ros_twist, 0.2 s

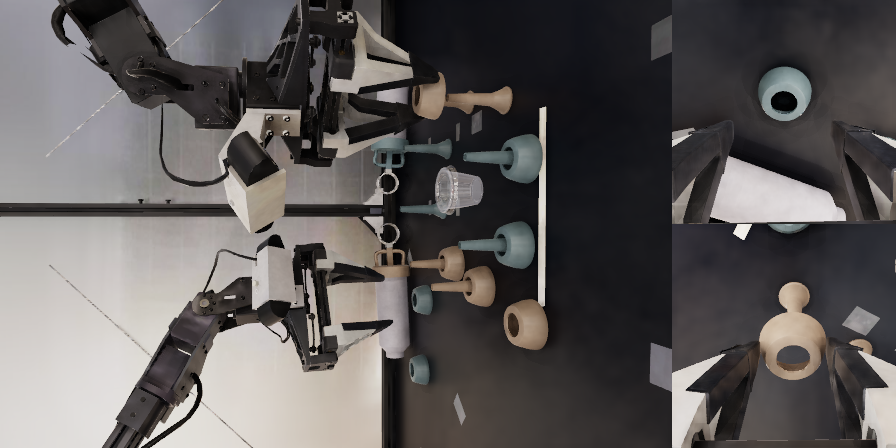R 57 -93 79, 0 0 -100, 86 50 0, 36. L 251 112 66, 4 -4 -100, -50 87 -6, 53. Camera -311 7 198, 99 2 -14, -14 0 -99

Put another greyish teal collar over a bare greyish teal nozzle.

right_twist: {linear: {x: 0.000, y: -0.002, z: -0.001}, angular: {x: 0.00, y: 0.00, z: 0.00}}
right_gripper: {position: 0.025}
left_twist: {linear: {x: 0.016, y: 0.004, z: -0.020}, angular: {x: 0.11, y: 0.08, z: 0.03}}
left_gripper: {position: 0.054}
